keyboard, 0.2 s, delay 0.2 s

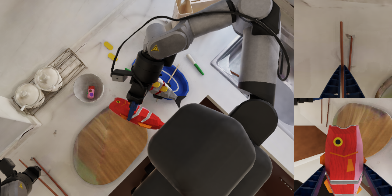R -47 834 126, -30 71 -63, 29 70 65, 77. L -460 1007 -112, -17 98 14, 64 0 77, 5. Camera 1240, 0 98 21, 100 0 0

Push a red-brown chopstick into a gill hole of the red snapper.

R> x40 L> d3 r1 w8 e3 x5
